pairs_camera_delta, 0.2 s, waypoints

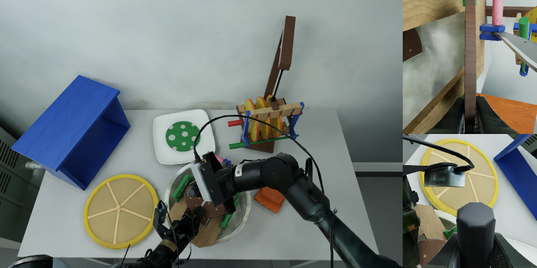R -10 131 649, -73 28 62, -36 -93 1, 20. L -4 228 787, 54 -46 71, 20 -74 -64, 6. Camera 944, -2 -51 -86

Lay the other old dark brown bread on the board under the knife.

R: position x=+0 y=+0 z=+0 grip=-20 | L: position x=+1 y=-2 z=+4 rotation rx=+0.1 ry=+0.2 rz=+0.0 grip=-6
